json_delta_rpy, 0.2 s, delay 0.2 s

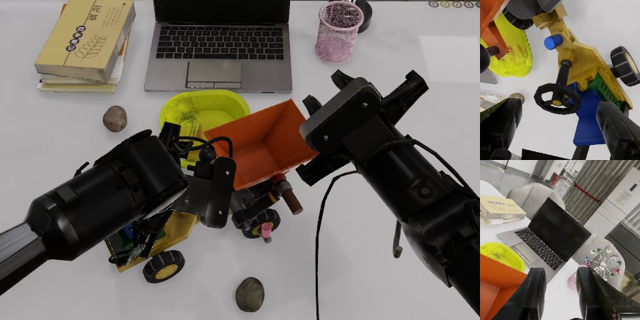R 387 -146 298, 91 36 -18, 40 -74 54, 26. L 335 64 166, 44 9 -89, -88 23 -41, 67. Camera 6 -37 726, 56 -1 -83, -1 -100 0

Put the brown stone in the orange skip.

{"right": {"position": {"x": 1.1, "y": 2.2, "z": -2.2}, "rotation": {"roll": 1.1, "pitch": 1.3, "yaw": -0.1}, "grip": 0.34}, "left": {"position": {"x": -0.4, "y": 0.0, "z": 1.2}, "rotation": {"roll": -2.1, "pitch": 0.0, "yaw": 3.7}, "grip": 0.76}}
